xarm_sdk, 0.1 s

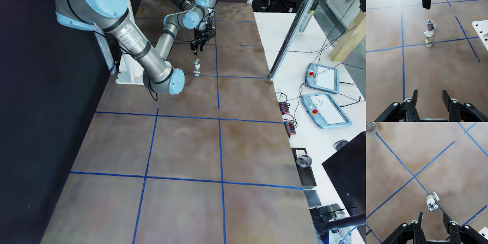R 447 1 200, 0 -1 -100, -67 -74 1, 52. L 493 236 134, -7 -37 -93, -98 19 0, 63. Camera 419 -1131 995, -4 57 -82, 100 6 -1
right.set_servo_cartesian([447.0, 1.0, 199.7, 179.6, 0.0, -42.4])
right.set_gripper_position(504)
left.set_servo_cartesian([493.3, 235.9, 134.3, -179.8, -21.8, -101.1])
left.set_gripper_position(605)

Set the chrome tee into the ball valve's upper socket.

finish()
